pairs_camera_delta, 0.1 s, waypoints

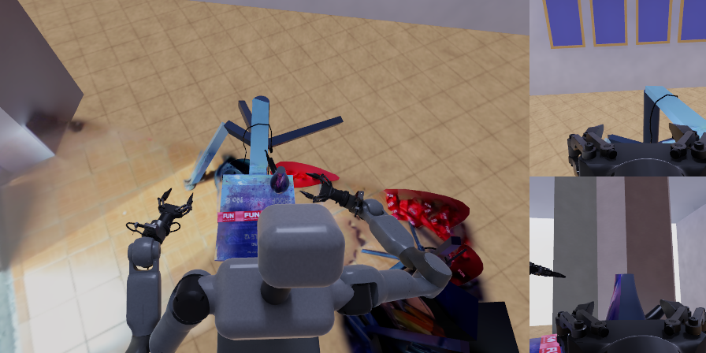R 165 25 1306, -93 -37 -1, 33 -83 46, 89. L -325 59 1218, 23 -69 69, 97 20 -12, 89. Camera 1283, 1 -48 -88

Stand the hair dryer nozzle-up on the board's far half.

R: position x=+1 y=+0 z=-1 rotation rx=+0.1 ry=-0.2 rz=+0.3 grip=+1
